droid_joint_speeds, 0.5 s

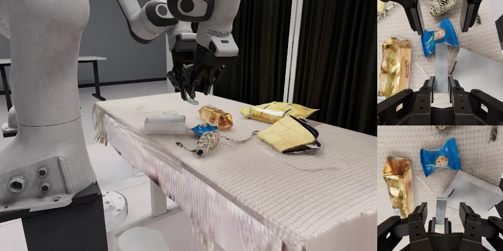R joints 19 -3 -5 -150 44 144 22, 415 -87 142, 0 43 -90, -100 0 0, 46. L joints -25 6 -3 -143 -40 151 56, 421 -3 114, -3 -34 -94, -100 7 0, 19. Camera 6 -824 287, 43 85 -29, 89 -45 0

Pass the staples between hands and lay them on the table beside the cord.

[0.02, 0.05, 0.02, 0.02, 0.05, 0.03, -0.02, 0.46, -0.03, 0.00, -0.02, -0.01, -0.01, 0.06, -0.13, 1.00]
